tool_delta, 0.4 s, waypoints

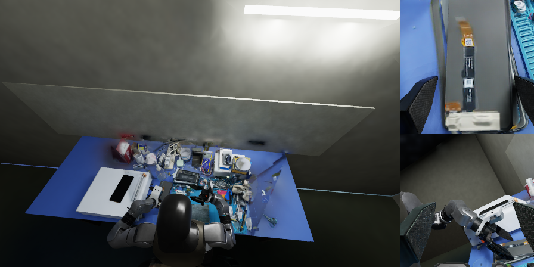R -34 829 279, -89 -44 14, -10 47 88, 82. L -235 1008 306, 20 83 52, 94 0 -35, 81. Camera 1024, 1 77 64, 100 -2 0

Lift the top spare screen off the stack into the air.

R500500500500500500501 L496502502499499500475
